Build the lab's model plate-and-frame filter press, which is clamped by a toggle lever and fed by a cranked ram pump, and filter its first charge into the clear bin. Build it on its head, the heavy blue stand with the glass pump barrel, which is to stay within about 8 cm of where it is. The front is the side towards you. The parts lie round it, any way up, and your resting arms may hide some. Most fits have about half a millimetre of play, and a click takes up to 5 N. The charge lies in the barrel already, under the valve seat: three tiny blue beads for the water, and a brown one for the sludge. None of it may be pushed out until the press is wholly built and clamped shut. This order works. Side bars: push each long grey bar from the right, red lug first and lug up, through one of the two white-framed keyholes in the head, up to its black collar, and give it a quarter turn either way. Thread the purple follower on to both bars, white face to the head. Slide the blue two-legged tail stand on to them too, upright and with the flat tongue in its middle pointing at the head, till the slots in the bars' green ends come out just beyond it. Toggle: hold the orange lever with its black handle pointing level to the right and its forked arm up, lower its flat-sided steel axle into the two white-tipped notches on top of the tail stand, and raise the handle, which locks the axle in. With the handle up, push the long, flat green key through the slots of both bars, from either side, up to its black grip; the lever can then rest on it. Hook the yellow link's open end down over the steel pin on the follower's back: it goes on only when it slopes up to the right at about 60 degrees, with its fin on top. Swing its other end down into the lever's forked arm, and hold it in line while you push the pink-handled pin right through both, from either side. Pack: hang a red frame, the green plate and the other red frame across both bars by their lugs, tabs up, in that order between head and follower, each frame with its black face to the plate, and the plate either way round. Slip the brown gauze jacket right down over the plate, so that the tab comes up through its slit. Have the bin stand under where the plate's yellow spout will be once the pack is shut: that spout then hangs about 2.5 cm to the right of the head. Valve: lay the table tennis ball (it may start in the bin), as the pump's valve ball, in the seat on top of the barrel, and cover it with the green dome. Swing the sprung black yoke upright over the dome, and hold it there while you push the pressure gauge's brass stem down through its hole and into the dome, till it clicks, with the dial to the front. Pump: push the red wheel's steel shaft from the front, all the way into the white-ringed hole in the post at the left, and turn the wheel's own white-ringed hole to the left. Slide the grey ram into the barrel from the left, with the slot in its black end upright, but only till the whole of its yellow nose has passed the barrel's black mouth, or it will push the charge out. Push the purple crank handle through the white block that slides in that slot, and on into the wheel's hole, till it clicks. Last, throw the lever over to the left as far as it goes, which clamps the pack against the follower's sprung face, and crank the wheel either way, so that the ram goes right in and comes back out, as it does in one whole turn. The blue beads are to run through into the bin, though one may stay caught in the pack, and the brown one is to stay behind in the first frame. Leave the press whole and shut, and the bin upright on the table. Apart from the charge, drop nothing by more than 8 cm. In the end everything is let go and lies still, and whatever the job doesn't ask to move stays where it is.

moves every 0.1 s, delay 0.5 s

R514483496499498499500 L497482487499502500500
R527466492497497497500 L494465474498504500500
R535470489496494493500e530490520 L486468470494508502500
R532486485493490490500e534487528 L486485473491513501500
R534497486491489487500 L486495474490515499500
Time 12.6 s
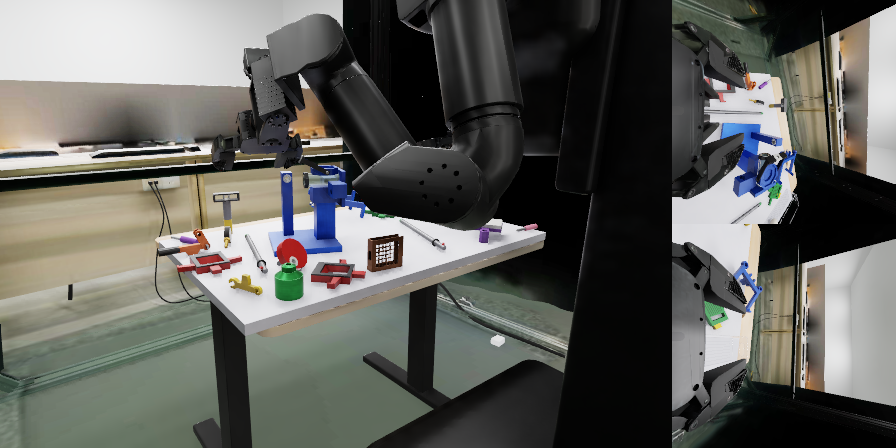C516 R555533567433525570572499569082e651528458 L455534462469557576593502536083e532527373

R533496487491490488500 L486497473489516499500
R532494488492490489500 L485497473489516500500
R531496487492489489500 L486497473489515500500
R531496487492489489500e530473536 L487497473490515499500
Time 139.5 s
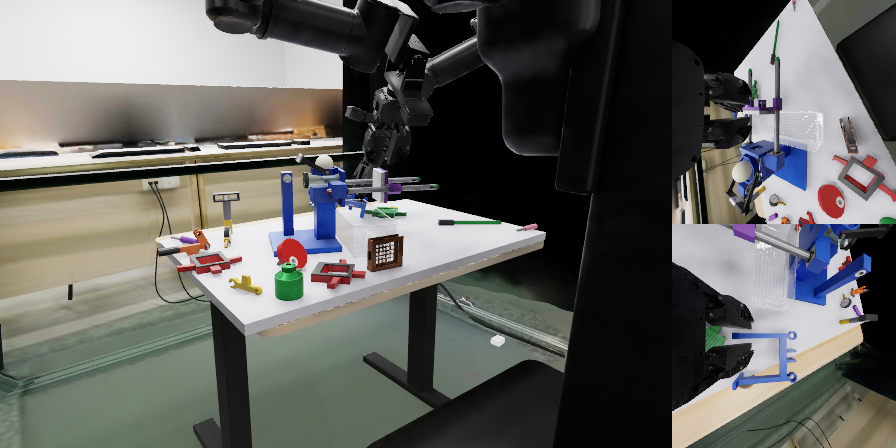C516 R510564551457589486470500595027e605461538 L523535497489587548403500477025e462463419

R497507500
R497507499
R497507499
R498506499
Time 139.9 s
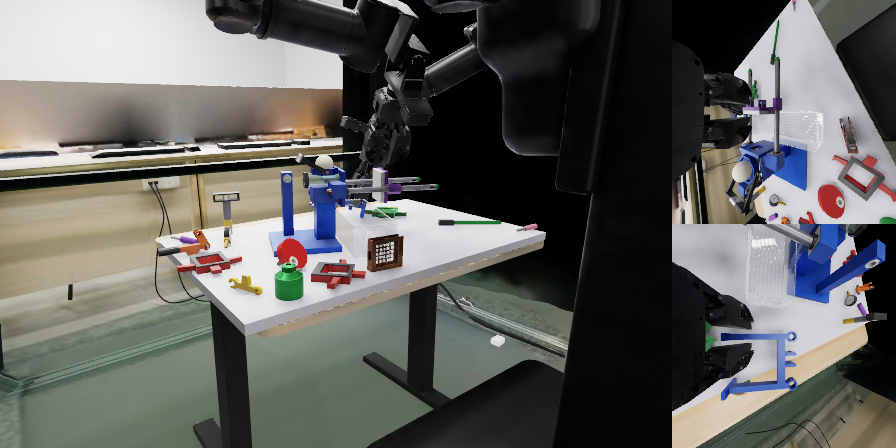C516 R507570550457589487470500595027e601465537 L523535497489587548403500477025e462463419

R500504500500499500473
R501502500500499500473
R501501500500500499481
R501501500500500499489
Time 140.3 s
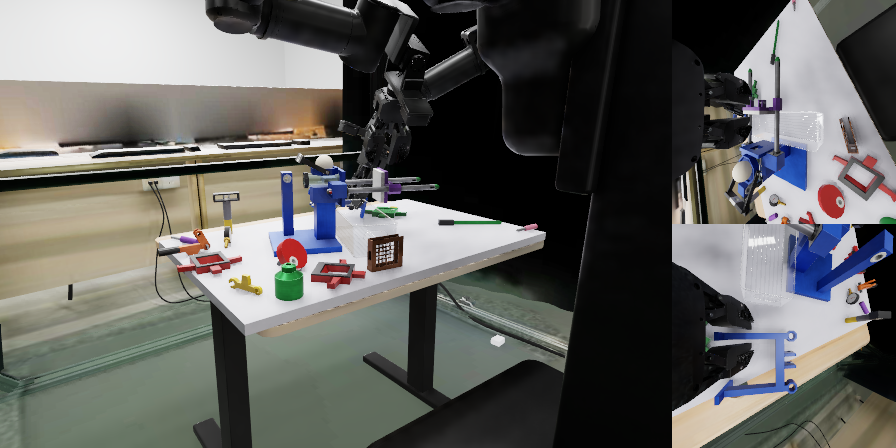C516 R505572549457589487470499595027e599467536 L523535497489587548403500477025e462463419

R501501500500500499489
R502501500500500500489
R502501500
R502501499
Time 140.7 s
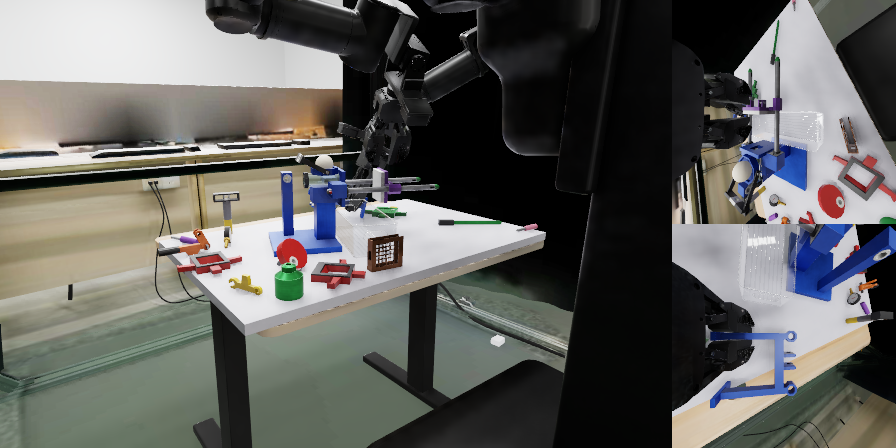C516 R505573549457589487469499595012e598468535 L523535497489587548403500477025e462463419

hold
hold
R503485498498499501490 L493489509502507498522
R504469497497498502490 L486478518504514497522
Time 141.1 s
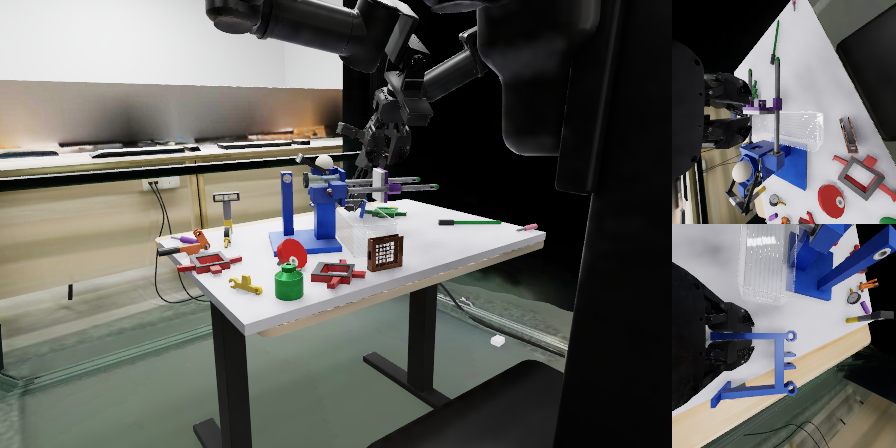C516 R505573549457589487470499595012e598468535 L523535497489587548403500477025e462463419

R505455496494495508490 L476469526507515497518
R505450491491492513490 L476469526507516497507
R509453490490491514490 L476470526506516497500
R509454489490491514490 L476469526506516497500
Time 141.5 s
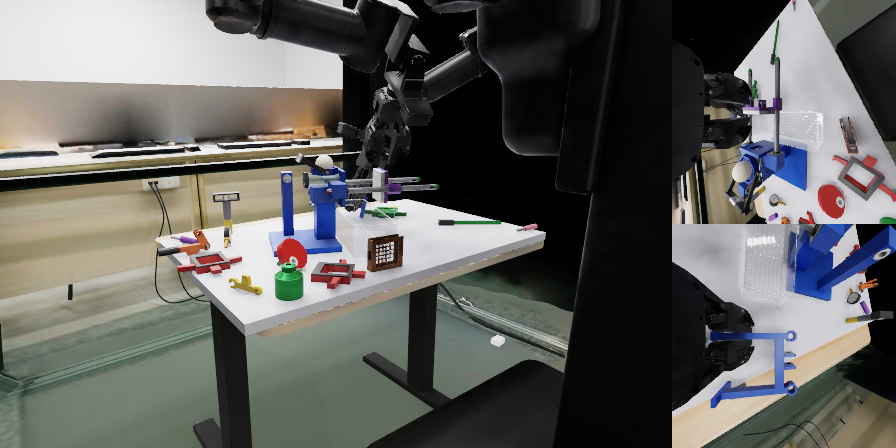C516 R505573549457589486469500595012e599468536 L524535497491587548402501480027e461462418

R508453489489491514490 L476469525506516497500
R508453490489491514490 L476470525506516497500
R508453490490491514490 L477470525506516497500e500498502
R509454490490492514490 L477470525506515497500e501500505
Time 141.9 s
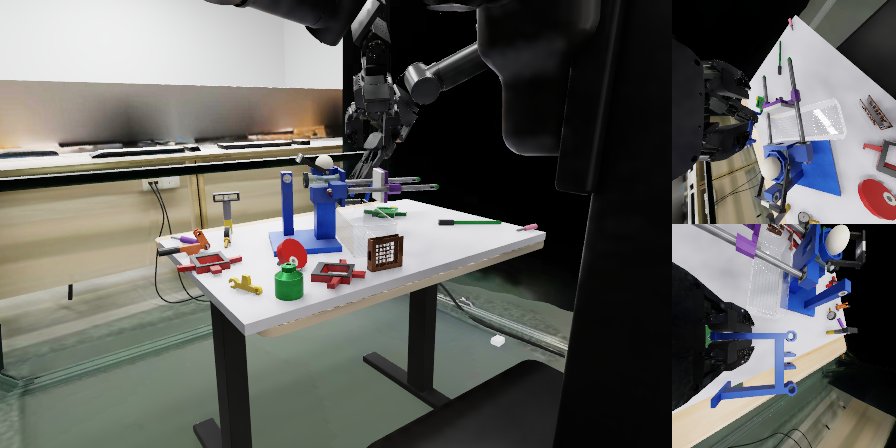C516 R509558546449582474462506592012e610462539 L518525505508583555400507504046e460454409

R510455489489492514490 L479471524506516496500
R510455490489491514490 L479473523506516496500
R510455491490491514490 L479473523506516497500
R510455492490492514490 L480472524506516497500
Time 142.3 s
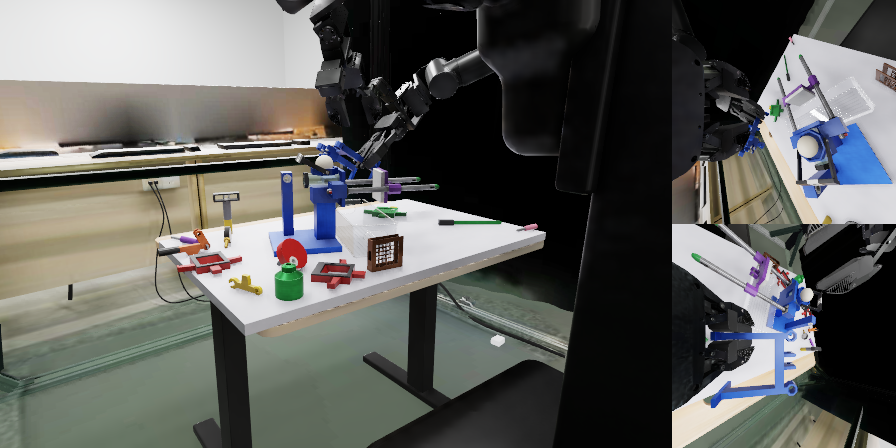C516 R513540542440565455449511585012e623461541 L509513514527578557405512529047e460450407

R506472496494496509490 L484479519504512498500
R501491501498499503490 L488489512502507499500
R500498501 L493493508501505499500
R500497501 L494494506501504499500
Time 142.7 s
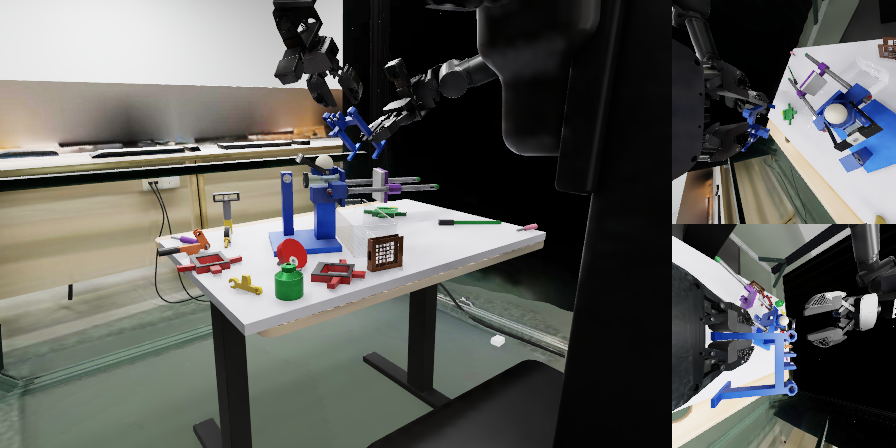C516 R518523537436545437436514575012e630462541 L502502523545571554416514552047e460449410

R499497500 L495496505501503499500
R499497500 L496497504501503500500
R499497500 L497497504501503500500
R499497500 L497497504
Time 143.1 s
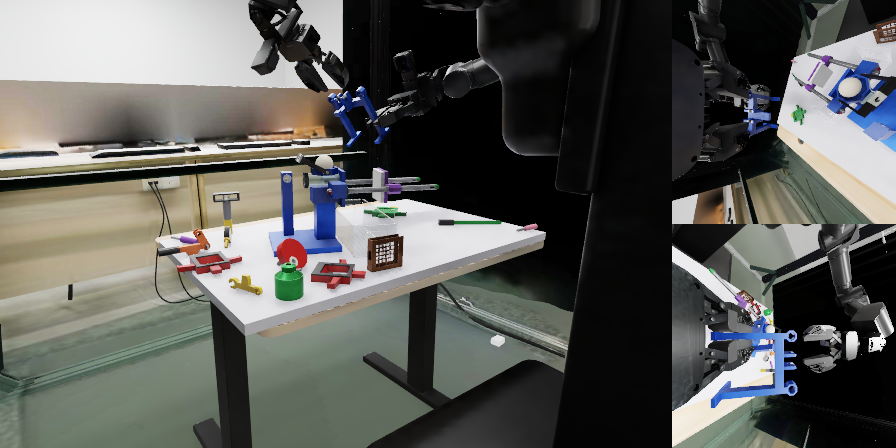C516 R520515536436534431431513571012e632464541 L496494529556567550426513566047e461447416

R500497500 L497497504500502499500
R500498500 L498498502500503499500
L498500501
hold
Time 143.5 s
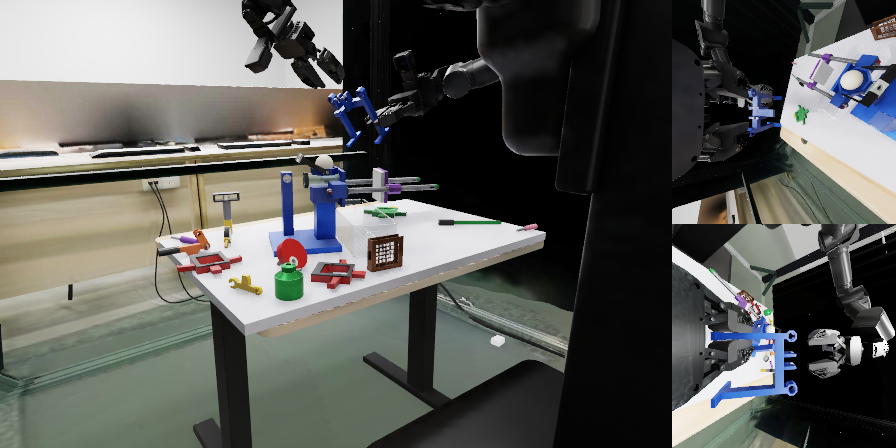C516 R520515536436534431431513571012e632464541 L494492531559565548429513569047e462447418

hold
hold
L506510504
L511516508
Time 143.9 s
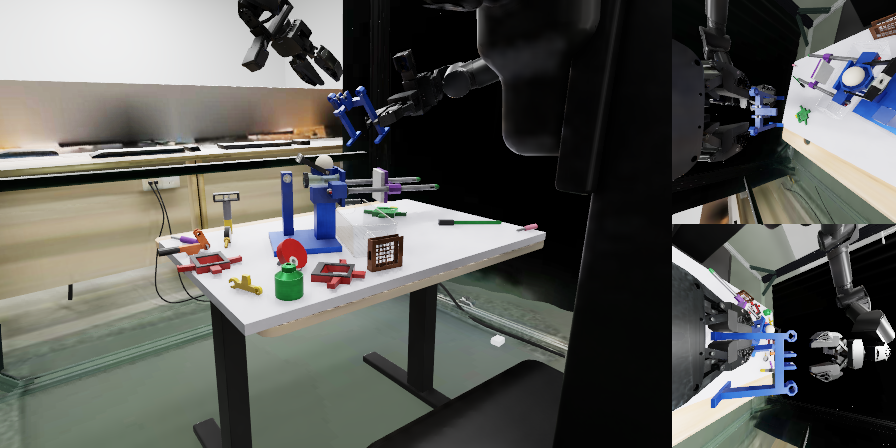C516 R520514536436534431431513571012e632464541 L494490532561564547431513572047e462447420

L513519508
L511516505499500500500
L509512504
L508509504
L507508504
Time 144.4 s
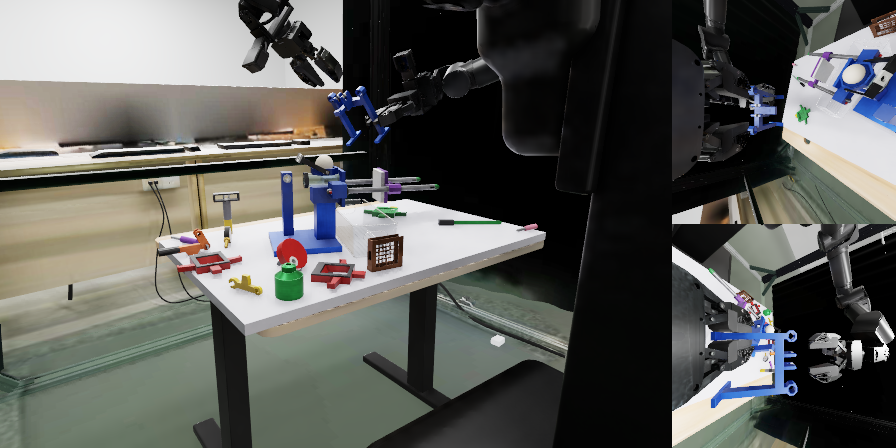C516 R520514536436534431431513571012e632464541 L494492533561564547431512572047e463447421

L505506503
L504506503
L503505503
L504506503
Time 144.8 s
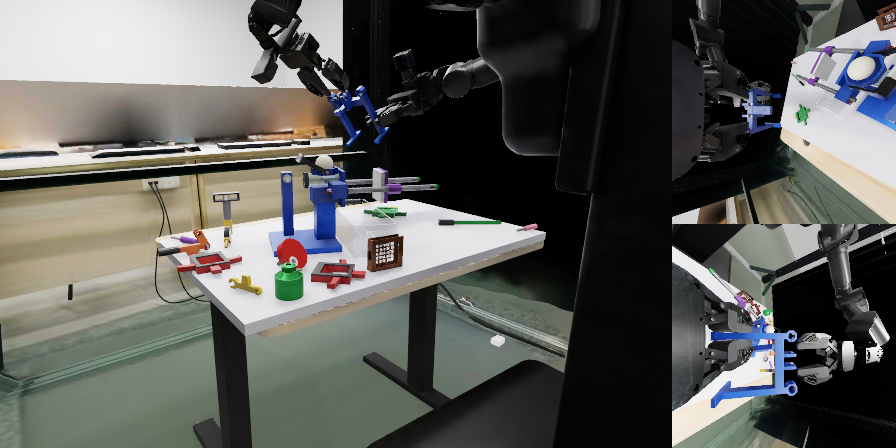C516 R520514536436534431431513571012e632464541 L498497536560565547431513571047e463449423

L504505503
L503504501
L501502500500499500460
L500502500500499500460
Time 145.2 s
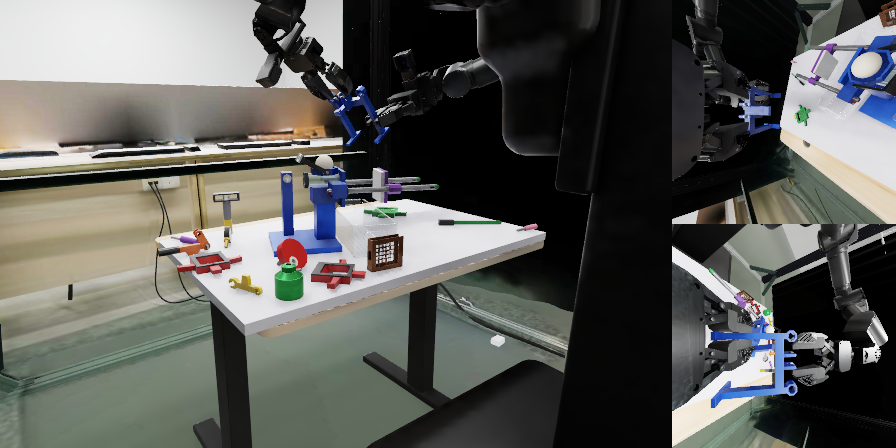C516 R520514536436534431431513571012e632464541 L500499537561565547431513572047e464450425

L500501499499500500461
L500501499499500500469
L500501499499500500469
L500502499500500500469
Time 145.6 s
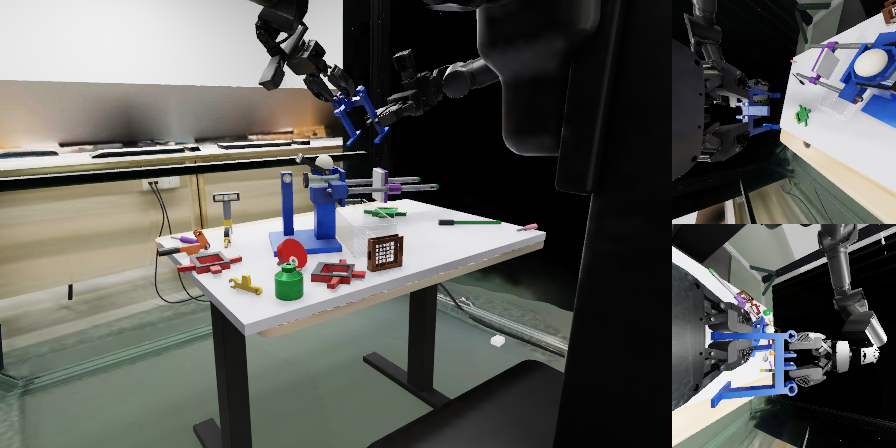C516 R520514536436534431431513571012e632464541 L501500538560565547431512571039e464451426

L500502500
L500501500
hold
hold
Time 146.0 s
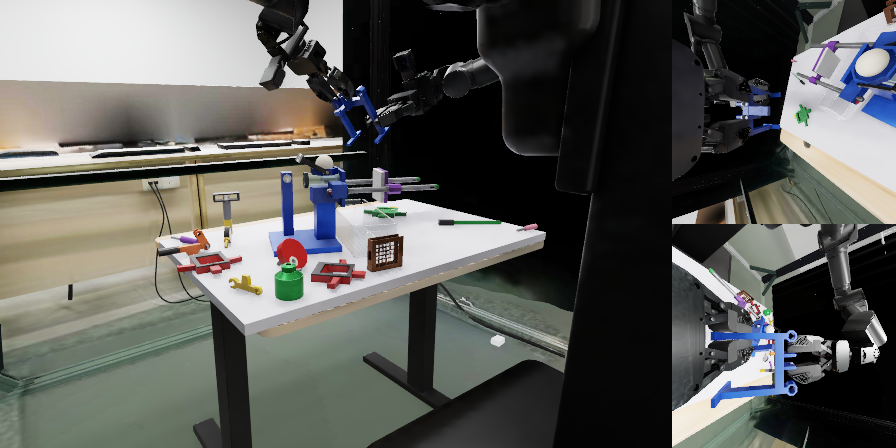C516 R520514536436534431431513571012e632464541 L501500538560564547431513571032e464451426

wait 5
R500500500500500500514
R500500500500500500512
R500500500500500500510
R501502500
R501502500
hold
hold
hold
R509497509
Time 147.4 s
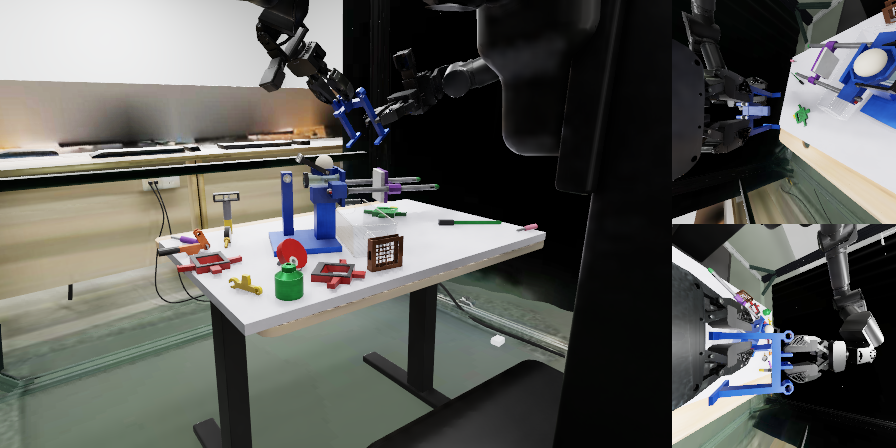C516 R520513536436533431431512571022e632463541 L501501538560565547431513571032e464451426

R518492518
R522488527
R521487526
R511491516 L510495490499501501490
R503496507 L520489480499503503490
L525484475500504503490
L516488485500502502490
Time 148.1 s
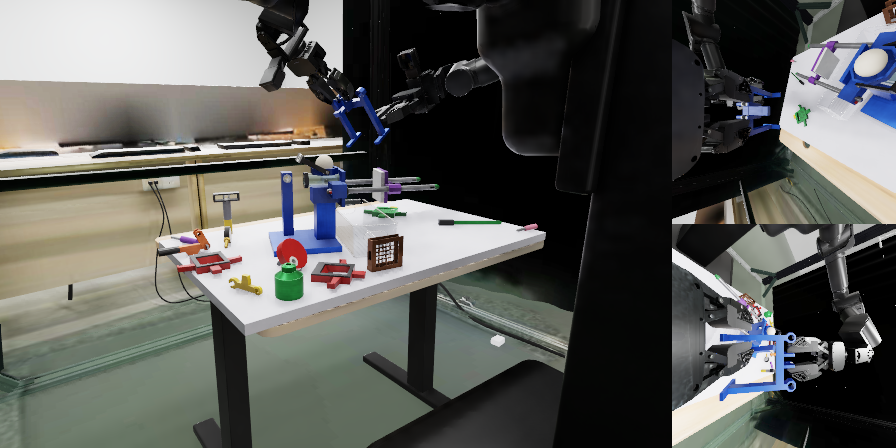C516 R525512540437534430430513570022e634463541 L501501538560565547431513571032e464451425

L516491484499502503490
L521491480499503504490
L528488475500505504490
L517492485500503503490
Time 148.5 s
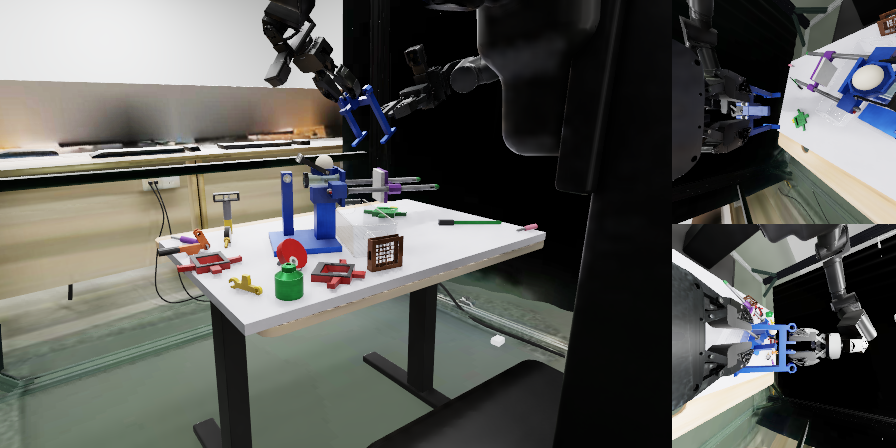C516 R529510545436534431431513571022e636462541 L507499533560567544432513573032e463449423

L517495485500503503490
L522497481499504505490
L530496475498506505490
L519496485500504504490
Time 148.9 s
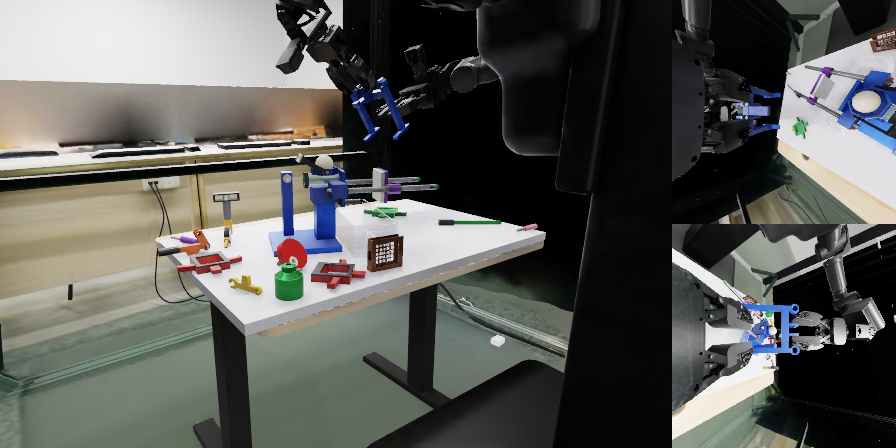C516 R529509545436534431431513571022e636462541 L515495525559570541435511575032e463445420

L520502487500504505490
L524508484499505506490
L532509479498508507490e505498514
L520505487499505505490e503500511
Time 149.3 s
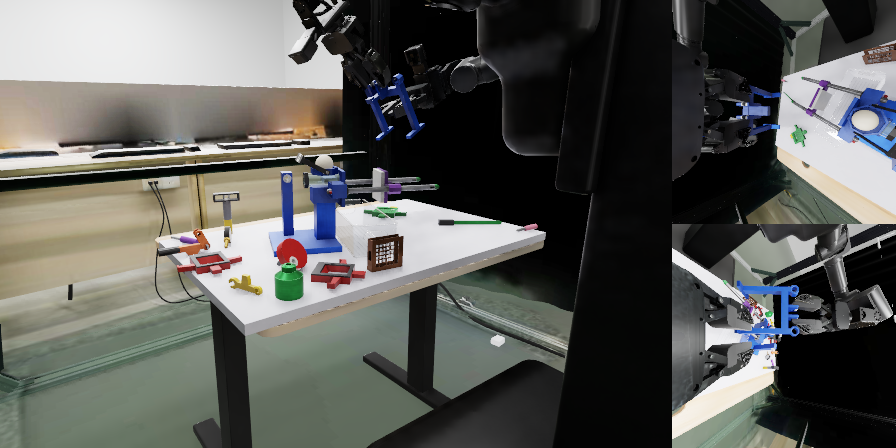C516 R529509545436534431431513571022e636462541 L523493518557574537438509578032e463443418

L520510490499505504490
L522518489498506506490
L530523484497508508490
L519517489497506505490
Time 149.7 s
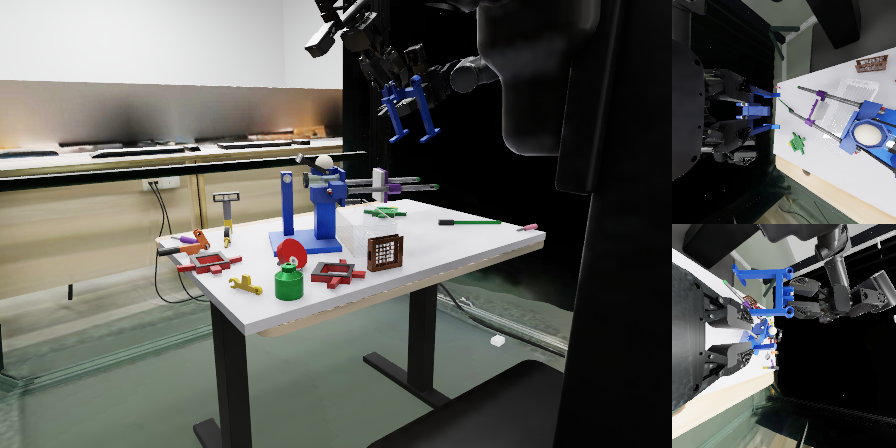C516 R529509545436534431431513571022e636462541 L533495510552579531444505582032e464440421

L518517490498506505490
L520521490498506507490
L527526485497508508490
L517518490498505505490
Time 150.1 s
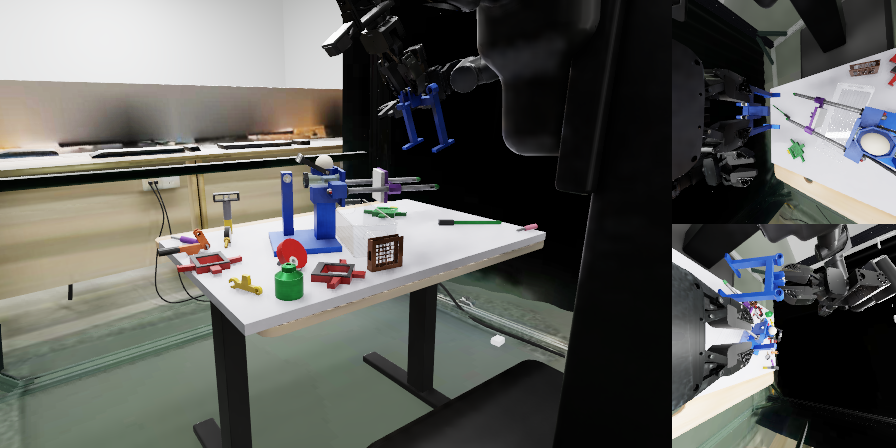C516 R529509545436534431431513571022e636462541 L541499507549583527449502586032e466439426

L513522496498505505490
L513530500498506507490
L516537498497507507490
L510524498498504504490
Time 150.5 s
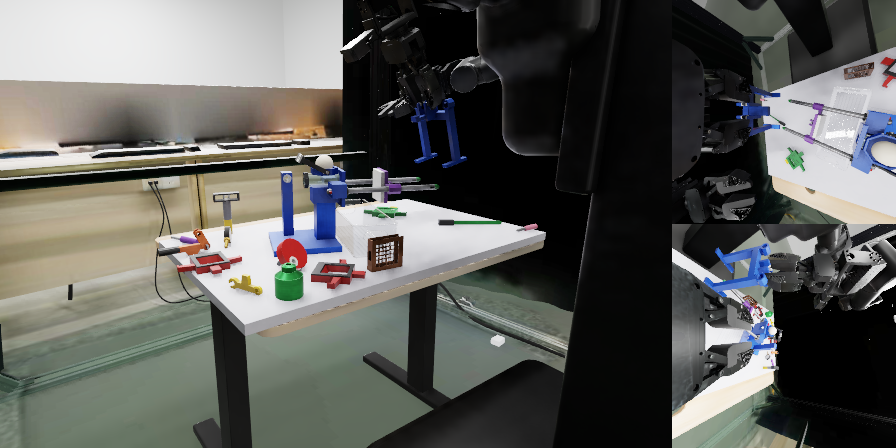C516 R529509545436534431431513571022e636462541 L550507503544588520456501590032e470438434

L505525502498503504490
L504531507498504505490
L505540507497505505490
L504527503498503503490e510516514
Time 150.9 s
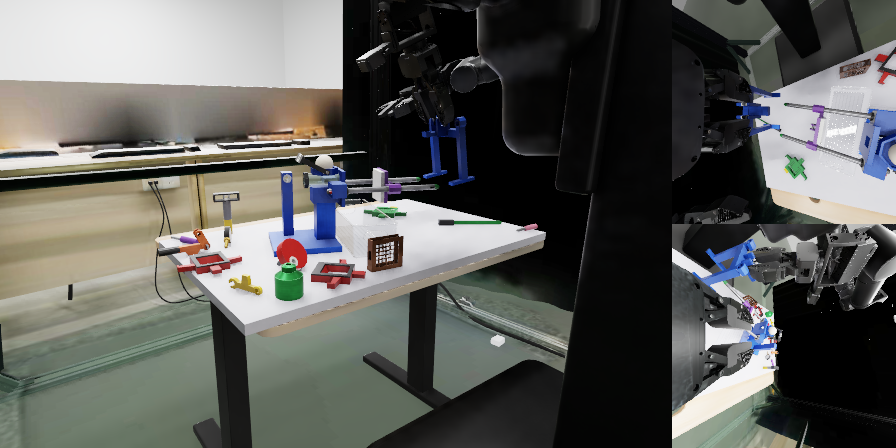C516 R529509545436534431431513571022e636462541 L556516501537592515464500593032e475439443

L501526505499502503490
L501529510499503503490
L501532510498503503490
L500527507498502503490
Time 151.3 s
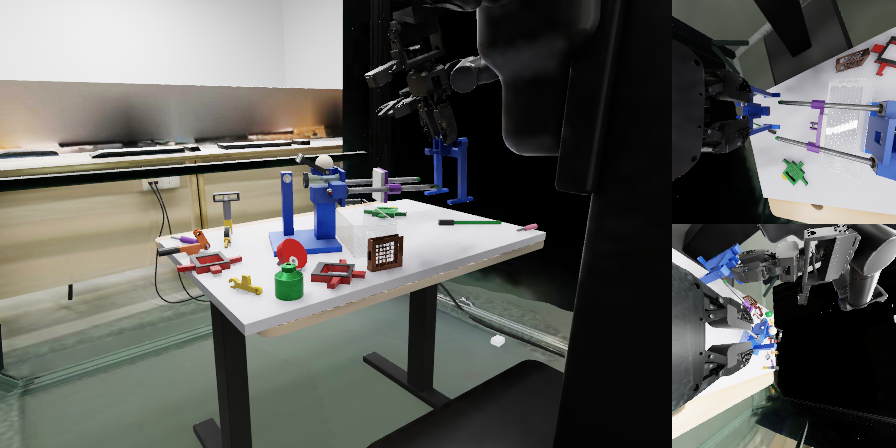C516 R529509545436534431431513571022e636462541 L558527503532594511470499595032e481442451

L494520503
L491515500
L489513499499501501490
L492511499
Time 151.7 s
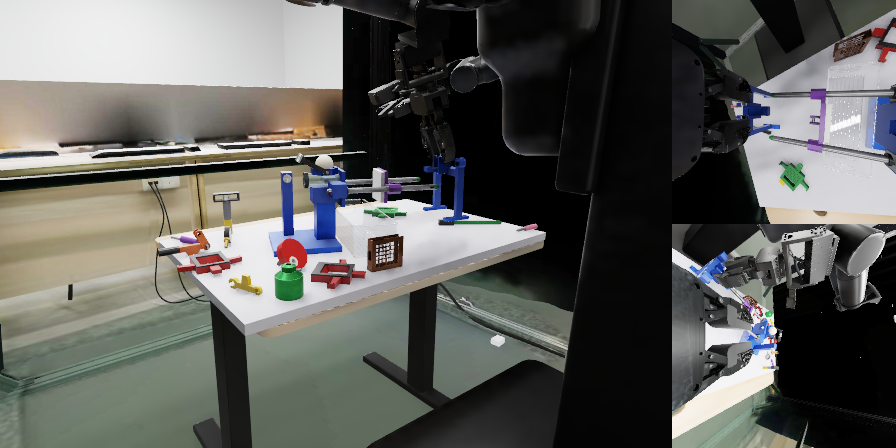C516 R529509545436534431431513571022e636462541 L559539507527596508474499597032e485448456

L494509499e495511497
L494507499e495512497
L496506498
L497505499
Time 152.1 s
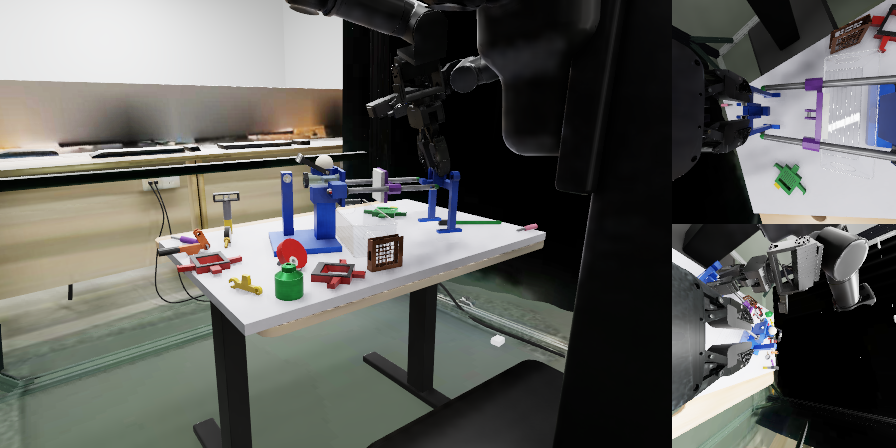C516 R529509545436534431431513571022e636462541 L557544508526596507475500597032e486450458

L497506500
L496507498
L497505498
L499503499
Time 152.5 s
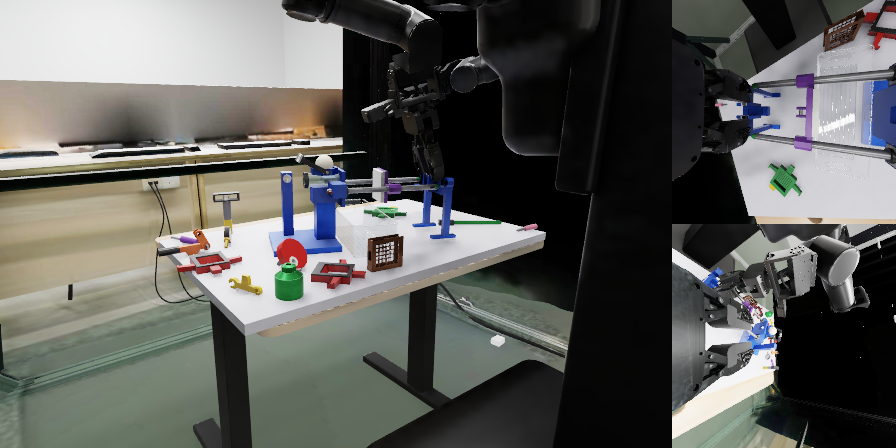C516 R529509545436534431431513571022e636462541 L554547508525597506476500597032e485453457

L500502499
L500502499
L500502499
L500502499
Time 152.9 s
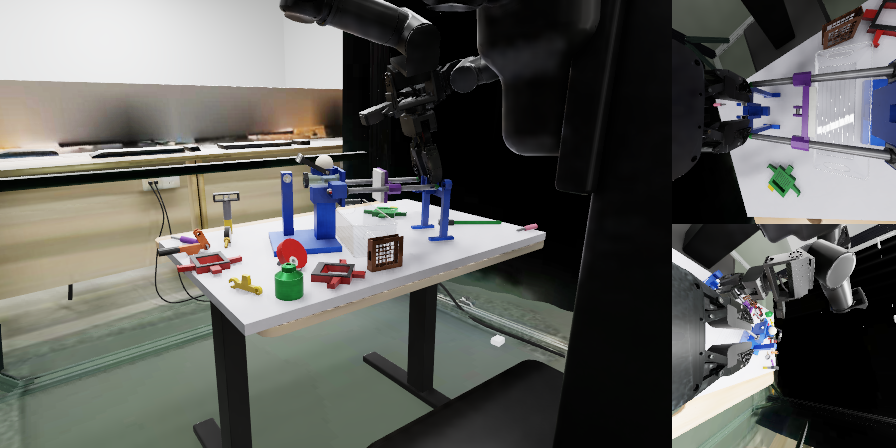C516 R529509545436534431431513571022e636462541 L553549508525597507476500597032e484453456

L500502499
hold
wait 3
L497500499500501501490
L494499498
